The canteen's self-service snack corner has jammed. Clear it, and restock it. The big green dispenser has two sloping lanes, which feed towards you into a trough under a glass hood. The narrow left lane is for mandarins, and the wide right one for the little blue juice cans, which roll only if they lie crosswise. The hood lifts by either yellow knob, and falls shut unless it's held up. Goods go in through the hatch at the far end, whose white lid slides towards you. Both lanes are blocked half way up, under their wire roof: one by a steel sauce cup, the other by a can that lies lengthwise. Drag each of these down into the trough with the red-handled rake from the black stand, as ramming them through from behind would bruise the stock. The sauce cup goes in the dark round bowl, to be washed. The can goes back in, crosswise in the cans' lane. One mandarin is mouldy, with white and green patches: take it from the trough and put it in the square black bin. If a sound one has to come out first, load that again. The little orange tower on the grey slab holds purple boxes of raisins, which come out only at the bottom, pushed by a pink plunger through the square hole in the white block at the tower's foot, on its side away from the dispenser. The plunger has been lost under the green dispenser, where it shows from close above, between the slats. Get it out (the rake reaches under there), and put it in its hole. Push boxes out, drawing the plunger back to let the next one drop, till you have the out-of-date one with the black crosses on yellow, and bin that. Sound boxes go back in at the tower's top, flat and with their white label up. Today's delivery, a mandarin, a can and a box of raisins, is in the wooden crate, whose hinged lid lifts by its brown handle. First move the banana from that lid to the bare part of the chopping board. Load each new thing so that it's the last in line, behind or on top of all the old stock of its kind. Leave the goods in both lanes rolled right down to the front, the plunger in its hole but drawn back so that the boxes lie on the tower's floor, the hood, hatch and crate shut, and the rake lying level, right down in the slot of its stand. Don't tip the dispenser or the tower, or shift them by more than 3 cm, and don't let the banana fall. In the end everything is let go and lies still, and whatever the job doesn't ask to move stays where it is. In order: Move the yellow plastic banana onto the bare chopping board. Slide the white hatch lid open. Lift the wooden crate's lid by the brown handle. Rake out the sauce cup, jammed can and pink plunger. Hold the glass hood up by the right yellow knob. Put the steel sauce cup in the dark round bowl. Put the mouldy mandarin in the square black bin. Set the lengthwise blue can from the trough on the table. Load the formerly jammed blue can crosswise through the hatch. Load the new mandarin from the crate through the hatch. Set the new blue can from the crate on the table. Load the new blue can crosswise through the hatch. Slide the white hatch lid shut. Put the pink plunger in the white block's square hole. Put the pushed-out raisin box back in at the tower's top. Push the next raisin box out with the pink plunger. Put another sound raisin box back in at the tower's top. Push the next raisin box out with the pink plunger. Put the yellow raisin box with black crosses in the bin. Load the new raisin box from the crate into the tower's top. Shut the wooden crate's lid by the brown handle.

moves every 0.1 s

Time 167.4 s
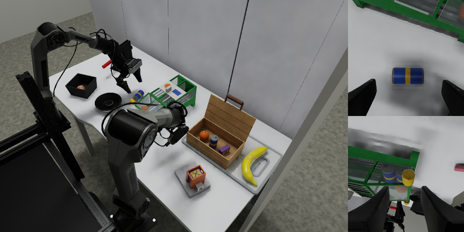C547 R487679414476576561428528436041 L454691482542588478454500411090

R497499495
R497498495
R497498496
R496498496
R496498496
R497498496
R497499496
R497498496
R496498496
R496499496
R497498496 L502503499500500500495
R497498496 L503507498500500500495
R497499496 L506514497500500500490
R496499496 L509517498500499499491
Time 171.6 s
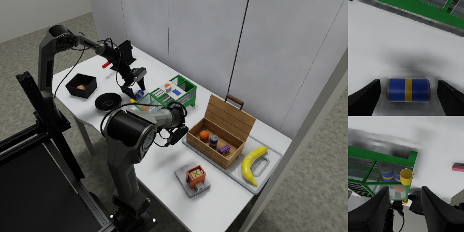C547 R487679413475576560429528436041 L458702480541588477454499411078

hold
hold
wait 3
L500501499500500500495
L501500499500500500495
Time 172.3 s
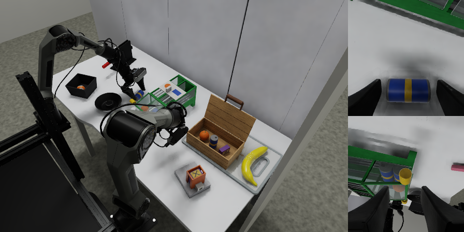C547 R486678412475576560429528435041 L458702480541588478454499411075

L501500499500500500490
L500500499500500500490
L500500500500500500490
L500500500500500500490
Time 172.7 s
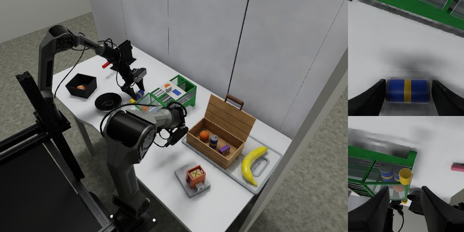C547 R486678412475576560429528435041 L458702480541588478454499411061

L500500500500500500490
L500500500500500500490
L500500500500500500490
L500500500500500500495
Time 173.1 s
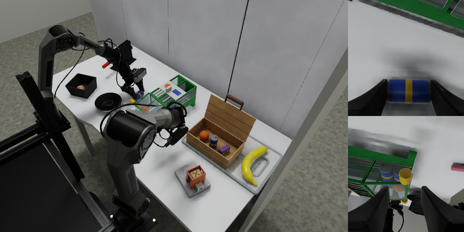C547 R486678412475576560429528435041 L458702480541588478454499411057

L500500500500500500495
L500494500500500500495
L500489500500500500505
L500478500
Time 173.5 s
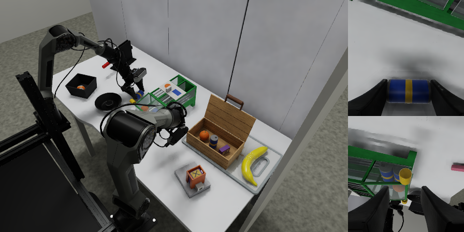C547 R486678412475576560429528435041 L458702480541588478455499411057

L500467501
L501465500
L501469500
L500480500
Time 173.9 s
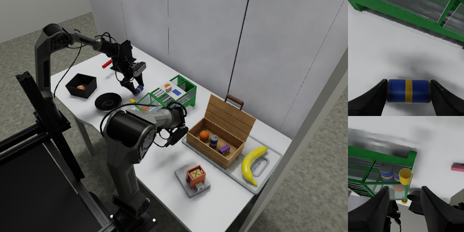C547 R486678412475576560429528435041 L458694480542588478455499411057

L500488500
L500492500
L501492501
L501492501
L501492501
L501492501
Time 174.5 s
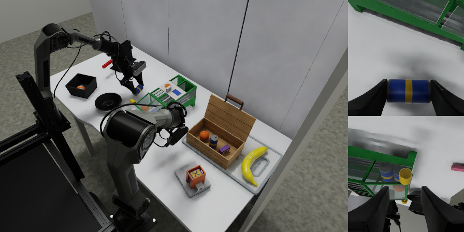C547 R486678412475576560429528435041 L458693480541588478455499411057

L501492501
L501493500
L500494500
L500495500
L500495500
L500495500
L500495500
L500495500
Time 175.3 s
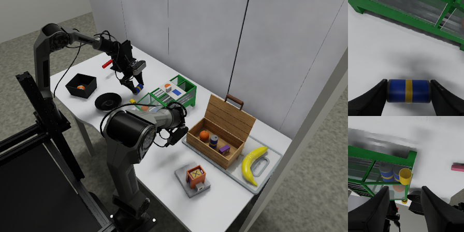C547 R486678412475576560429528435041 L458692480541588478455499411057

L500496500
L501498501
hold
hold
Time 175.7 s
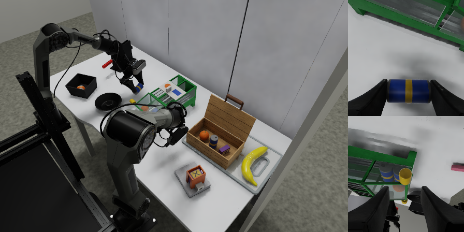C547 R486678412475576560429528435041 L458691480542588478454500411057

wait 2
R503499500499498497508 L505492499502498500500
R505499499499496494508 L509484498503497499500
R509497499498493491519 L517473496505494499500
R513495501498492489515 L522466496506491498500
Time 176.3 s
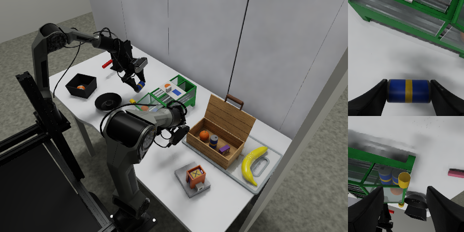C547 R488679411477579557434531431059 L462686479543589483458503409057

R515493502498491488508 L525462496506489498500
R511495502499494491500 L517474498504492499500
R513496501498494490507 L518475498503490499500
R516495500498494489506 L521474496503488498500
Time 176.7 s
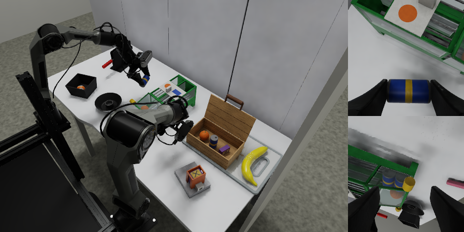C547 R491678411481582554444536425068 L468677478544589491467507406057

R518494501497492487500 L526470495504486497500
R523494500496492484500 L530468495504483496500
R527494500495491483500 L532468495504481495500
R523496500496493486500 L525477497503484496500
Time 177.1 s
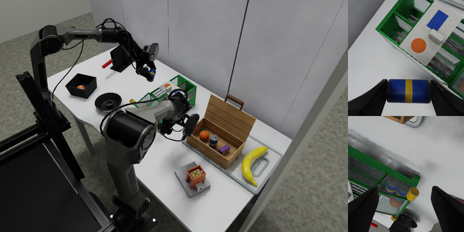C547 R498676410491587549457541419069 L478665475549587504485513402057

R526497500494493485500 L527483497502483495500
R532500499492493483500 L530487497501480495500
R540503500489492480500 L534489496501477493500
R543505500488492479500 L535490496501477491500
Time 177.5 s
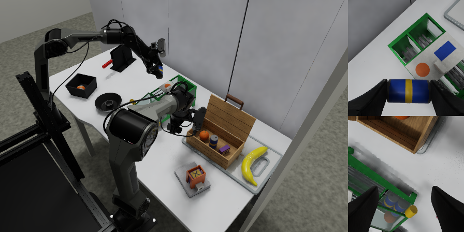C547 R508676409504592540471539412069 L488660473551584517507515401057

R545510500486493480500 L534494496501477490500
R545513501485493481500 L534497496500478490500
R532510502489495487500 L524500498500484493500
R531513503489495488500 L523502498500485492500
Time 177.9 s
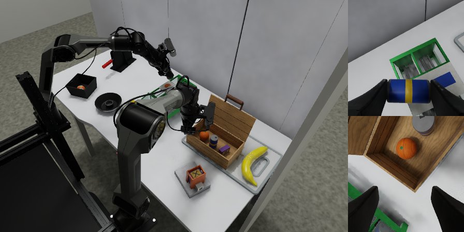C547 R521679408519595527484530406069 L497659472554579529531514406057

R533516504488495487500 L524504498500484491500
R528514504490496489500 L521504498500487492500
R523513504492497491500 L524507496500486490500
R518511504493497494500 L526509497500485489500
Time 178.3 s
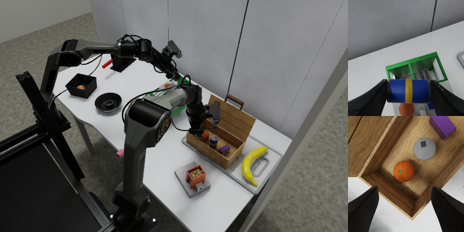C547 R529684408528594517490521403069 L504661470555574538547510412057

R513508505495498496500 L521507498499488491500
R507505504497498497500 L519508498500490492500
R503503504 L516508498500492493500
R502501504 L516508498500492492500
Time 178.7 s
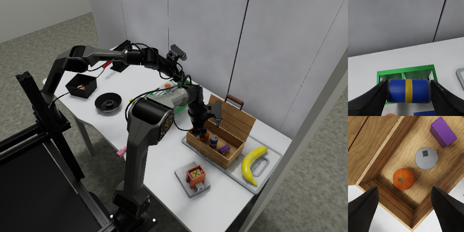C547 R531685409531594515492518402069 L509664470556570544557506418057

R501502504 L514508498500493493500
R500502505 L512507498501495494500
R501502505 L511505499501496495500
R500502504 L510505499501497496500
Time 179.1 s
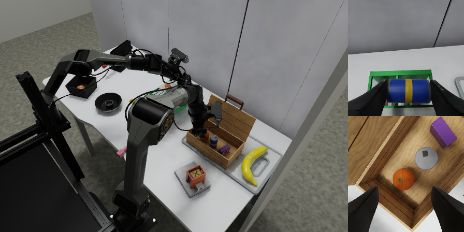C547 R531685409531594515492518402069 L512667469557567549564501424057

R500502504 L510505498501497496500
R501501505 L509506498501497497500
R501501504 L507505499501498498500
R500502504 L504503500
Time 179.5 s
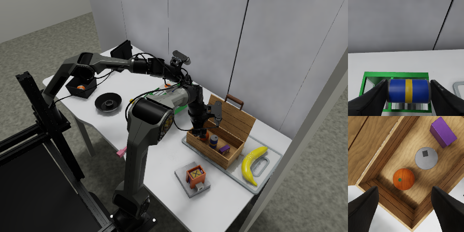C547 R531685409531594514492518402069 L514668468557565551567499426057

R500502505 L503501500
R501501505 L502500500
R501501504 L502501500
R501502504 L502501500
R500502505 L502501500
R501501505 L502501500
R501501504 L502501500
R500502504 L502501500
R501502505 L502501500
R501501505 L502501500
R501501504 L502501500
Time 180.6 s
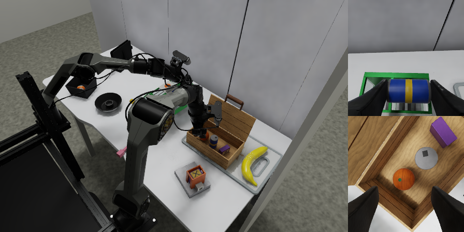C547 R531685409531594514492518402069 L514668469556565551568499426057

R501501504 L502501499
R501501505 L502501499
R501501505 L502500499
R500501505
R501501505
R501501505 L502500499
R501501505 L502501499
R501501505 L502501498
R501501505 L502501498
R500501503 L501501498
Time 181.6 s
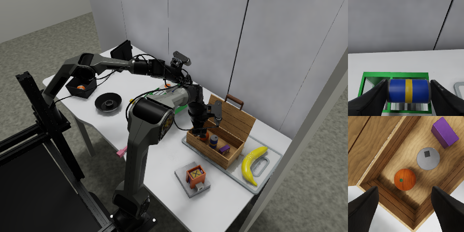C547 R532685409531594515493518402069 L515669468556565551567500426057

R500501502
hold
hold
L501503499
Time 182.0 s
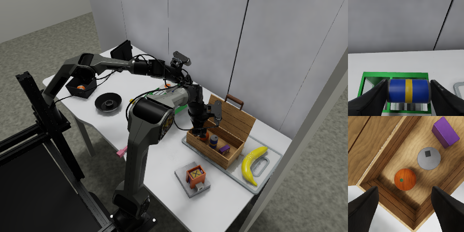C547 R532686409531594514493517402069 L515669468556564552567500426057

L501506499
L501509499
L501511499
L501511499
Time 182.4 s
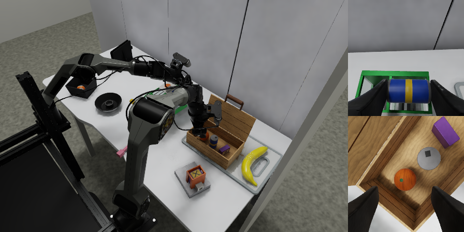C547 R532686409531594514493517402069 L515671468557564552567500426057

L501512499
L501509499
L501509499
L501510499
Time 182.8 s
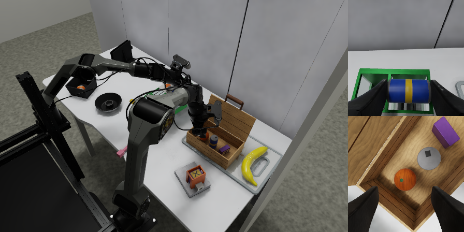C547 R532686409531594514493517402069 L515673468557564552567500426057

L501508499
L501506499
L501504499
L501503499
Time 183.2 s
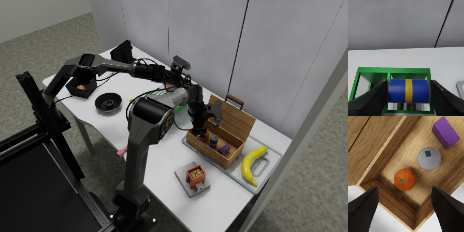C547 R532686409531594514493517402069 L515674468557564552567500426057

L501503499
L501503499
L501502499
L501502499
L500502500
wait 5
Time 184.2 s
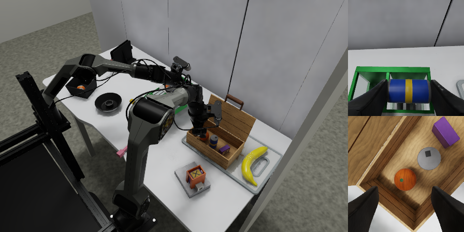C547 R532686409531594514493517402069 L515675468557564551567500426057

hold
hold
hold
L500499500500500500514
L500500500500500500514
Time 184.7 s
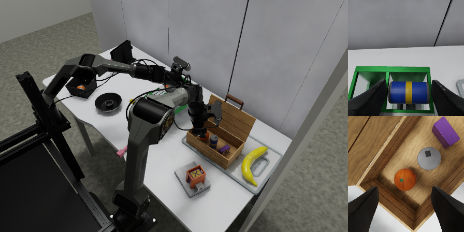C547 R532686409531594514493517402069 L515675468557564551567500426066

L500500500500500500508
hold
hold
hold
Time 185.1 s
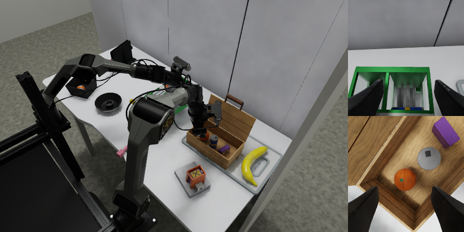C547 R532686409531594514493517402069 L515675468557564551567500426070

L498495499
L496491498
L489481491
L482472484
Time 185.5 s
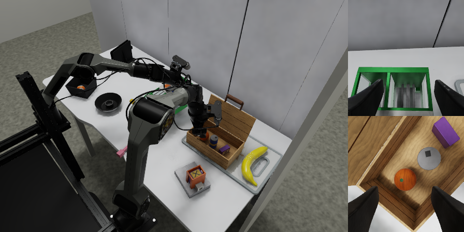C547 R532686409531594514493517402069 L514672467558564551566499425070

L471472482499502503506
L464476482498503506506
L458488491497507511508
L455496498496510515505
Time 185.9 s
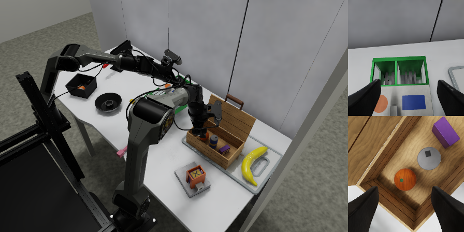C547 R532686409531594514493517402069 L503663461557568546562502421078

L453502503495513517500
L453503507495514516500
L467502506496511510500
L468502504495511508500
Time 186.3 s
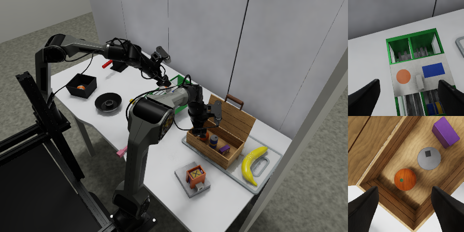C547 R532686409531594514493517402069 L490664463551578536550507414079

L465501504494512507500
L466501503495512507500
L464500504495512505500
L461500504494513504500
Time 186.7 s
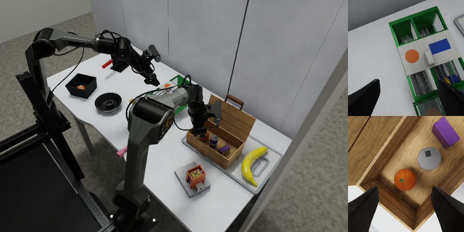C547 R532686409531594514493517402069 L478664464548584525537506407079

L461500504494513503500
L460500504494512501500
L459499503495511499500
L460499503495510498500
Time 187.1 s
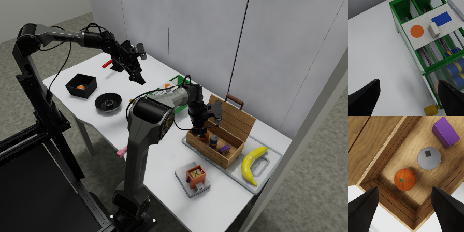C547 R532686409531594514493517402069 L463664466549586513524501403079

L460499504496509496500
L460498504497508494500
L461498504498507493500
L464498504500505493500
